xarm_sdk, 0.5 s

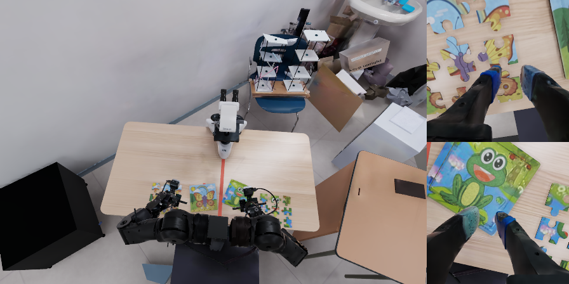R 197 -133 95, 49 11 -87, 23 -97 1, 20. L 190 242 65, 27 -8 -96, -22 -98 2, 20. Camera -101 25 1319, 46 3 -89, 7 -100 1
right.set_servo_cartesian([196.7, -132.7, 95.2, 179.4, -30.0, 13.6])
right.set_gripper_position(184)
left.set_servo_cartesian([189.8, 241.5, 64.6, 178.7, -16.1, -12.3])
left.set_gripper_position(180)

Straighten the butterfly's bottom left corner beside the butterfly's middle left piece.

right.set_servo_cartesian([196.6, -132.8, 95.0, 179.4, -29.9, 13.6])
right.set_gripper_position(193)
left.set_servo_cartesian([167.1, 356.4, 31.9, 179.9, -12.4, -5.9])
left.set_gripper_position(182)
